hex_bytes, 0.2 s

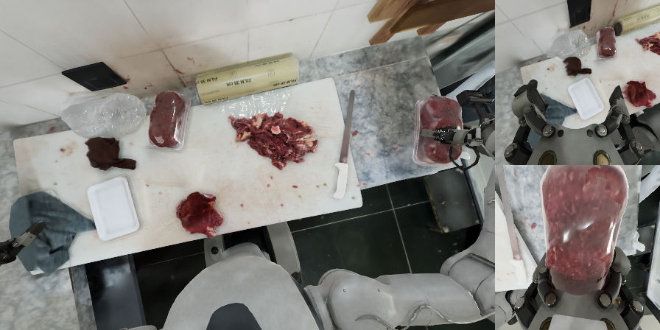R 607 638 150, 0 93 36, 100 0 -2, 94. L -531 470 -85, 10 55 83, 99 2 -13, 121. Camera 782, 0 100 7, 100 0 0

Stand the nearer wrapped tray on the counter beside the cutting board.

78784895C7FC7FF8028AA800800800800800800000
